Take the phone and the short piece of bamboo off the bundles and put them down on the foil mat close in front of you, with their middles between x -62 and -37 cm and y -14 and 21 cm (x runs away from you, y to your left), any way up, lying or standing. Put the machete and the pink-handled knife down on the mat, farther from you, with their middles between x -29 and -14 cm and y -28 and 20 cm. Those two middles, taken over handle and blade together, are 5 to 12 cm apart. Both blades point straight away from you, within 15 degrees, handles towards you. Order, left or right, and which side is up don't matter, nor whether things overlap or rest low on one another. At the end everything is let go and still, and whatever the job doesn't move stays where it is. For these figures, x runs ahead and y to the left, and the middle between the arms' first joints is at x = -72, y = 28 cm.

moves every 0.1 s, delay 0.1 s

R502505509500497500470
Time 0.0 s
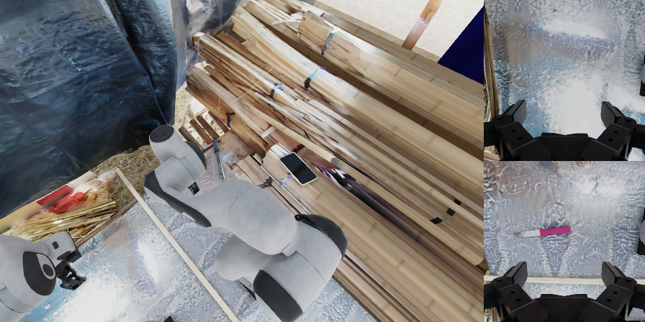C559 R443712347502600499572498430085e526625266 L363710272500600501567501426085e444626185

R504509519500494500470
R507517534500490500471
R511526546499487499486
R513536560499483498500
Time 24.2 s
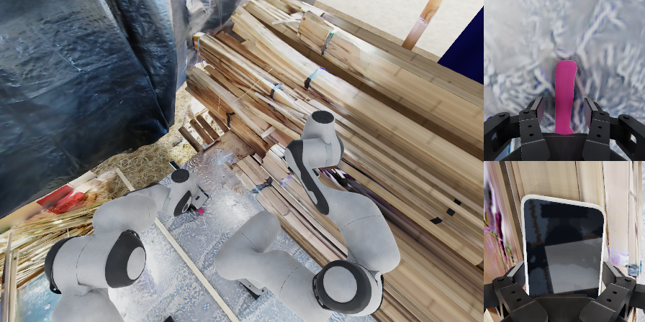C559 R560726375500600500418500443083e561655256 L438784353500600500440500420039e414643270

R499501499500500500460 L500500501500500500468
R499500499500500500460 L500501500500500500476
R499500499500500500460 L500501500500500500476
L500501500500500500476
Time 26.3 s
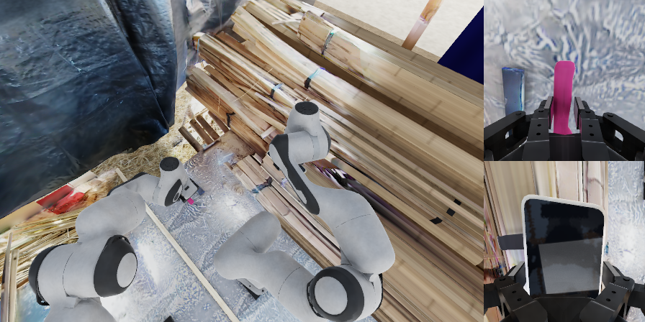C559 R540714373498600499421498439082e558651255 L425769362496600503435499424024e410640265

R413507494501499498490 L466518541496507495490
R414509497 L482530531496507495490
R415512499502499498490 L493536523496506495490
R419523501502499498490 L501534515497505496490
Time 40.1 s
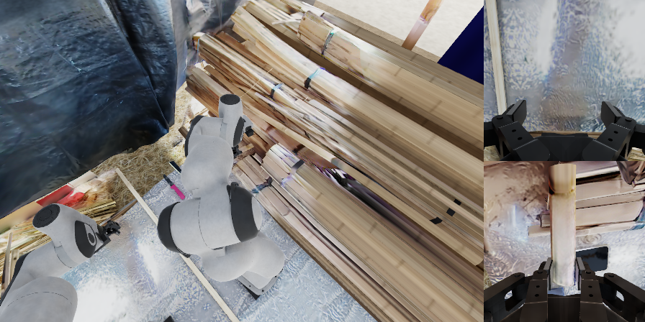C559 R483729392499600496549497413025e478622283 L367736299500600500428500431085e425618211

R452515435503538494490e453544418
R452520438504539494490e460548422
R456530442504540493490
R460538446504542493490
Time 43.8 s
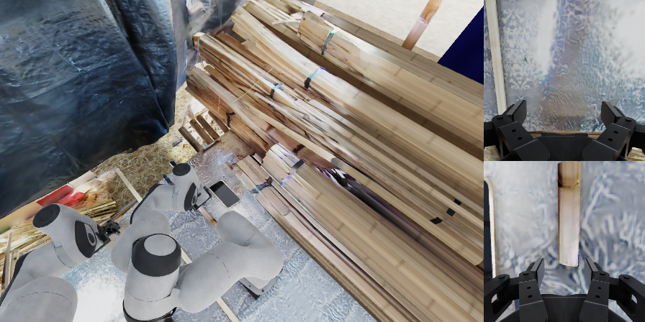C559 R444778353506600494429500430053e446649259 L367736299500600500428500431085e425618211

R507439489498502498526e542483466
R509441488498502498515e539489466
R511445488498502497500
R513455489499502496500
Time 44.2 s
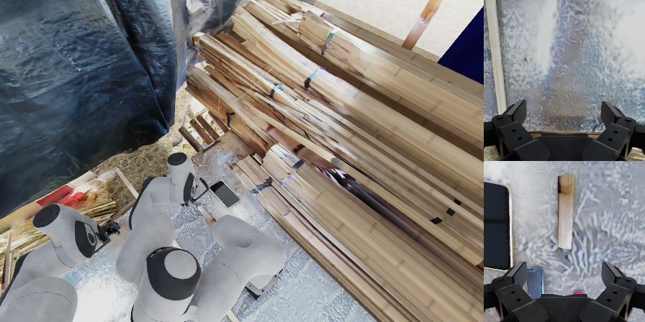C559 R442760353503600493430498429085e456644252 L367736299500600500428500431085e425618211

R515462491499503495500
R515476492500503494500
R514487493500503494500
R513494494500502494500
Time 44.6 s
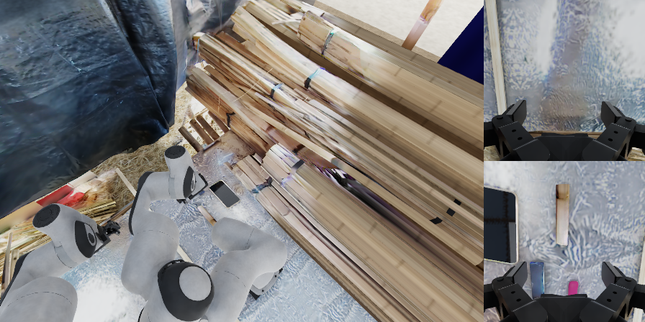C559 R442749352503600493430497429085e461644246 L367736299500600500428500431085e425618211

R513497493499502495500
R513498493498503495500
R513498493498503495500
R510498494499502496500
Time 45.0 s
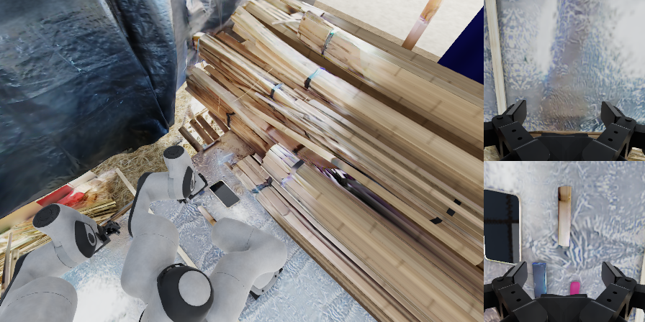C559 R443749352505600493429499429085e461645245 L367736299500600500428500431085e425618211

R507499496
R504500497
R504501498
R503501499
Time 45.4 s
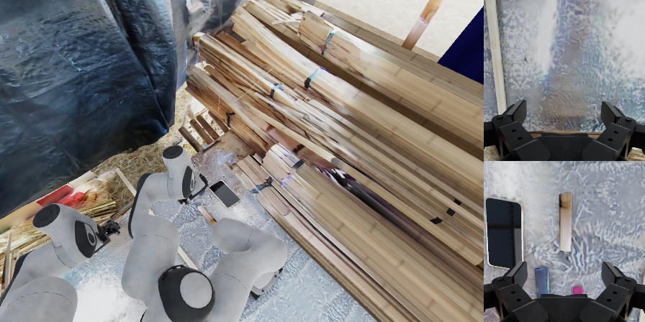C559 R445748350507599493428500430085e461645244 L367736299500600500428500431085e425618211

R502501500
hold
hold
hold
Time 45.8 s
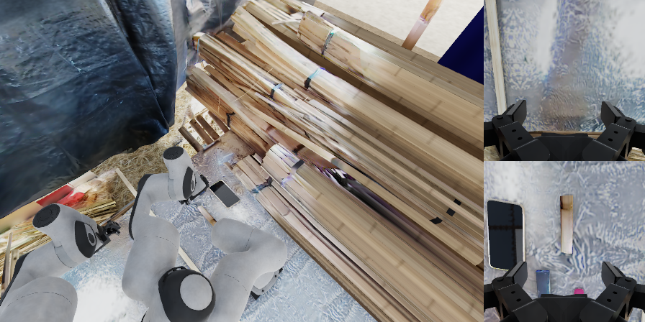C559 R446748350508599493428501431085e461646244 L367736299500600500428500431085e425618211

hold
hold
hold
hold
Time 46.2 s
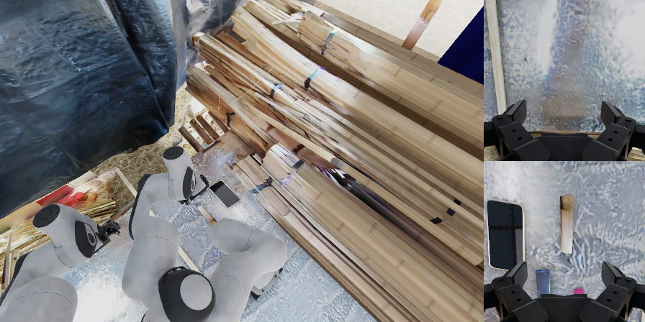C559 R446748350508599493428501431085e461646244 L367736299500600500428500431085e425618211

hold
hold
hold
hold
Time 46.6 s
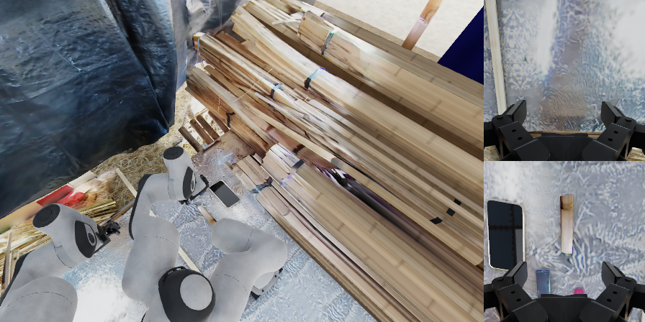C559 R446748350508599493428501431085e461646244 L367736299500600500428500431085e425618211

hold
hold
hold
hold
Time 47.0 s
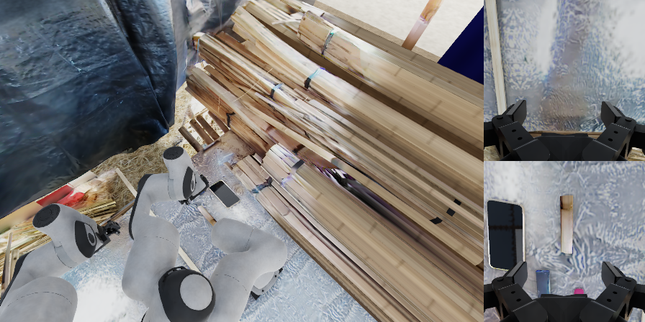C559 R446748350508599493428501431085e461646244 L367736299500600500428500431085e425618211

done
